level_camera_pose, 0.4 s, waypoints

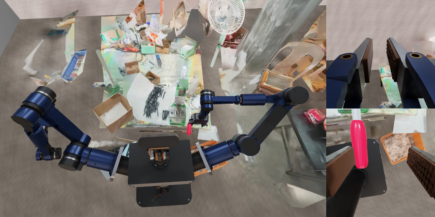R 221 1088 430, 2 99 11, 99 -1 -13, 62. L -679 815 505, -8 -19 98, 100 4 9, 17. Camera 1457, -1 89 46, 100 1 0
R555772357502599511599499487062 L330704376492481598600504509017

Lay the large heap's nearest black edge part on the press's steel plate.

R557770358502599511599500486063 L330703376492480598599505509017
